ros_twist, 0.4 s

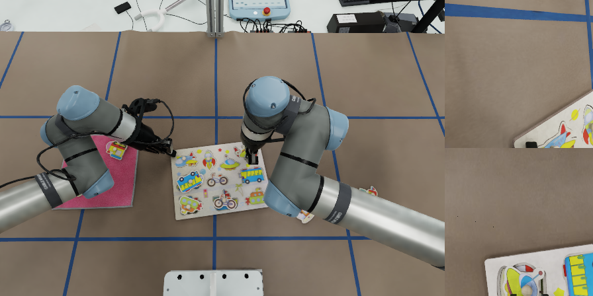R 459 -112 38, 0 0 -100, -100 1 0, 29. L 461 132 19, -9 -52 -85, -14 -84 53, 0. Camera 228 -19 692, 35 -1 -94, -1 -100 1

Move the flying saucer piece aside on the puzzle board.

right_twist: {linear: {x: 0.000, y: -0.005, z: -0.018}, angular: {x: 0.00, y: 0.00, z: 0.00}}
right_gripper: {position: 0.029}
left_twist: {linear: {x: 0.000, y: 0.000, z: 0.000}, angular: {x: 0.00, y: 0.00, z: 0.00}}
left_gripper: {position: 0.000}
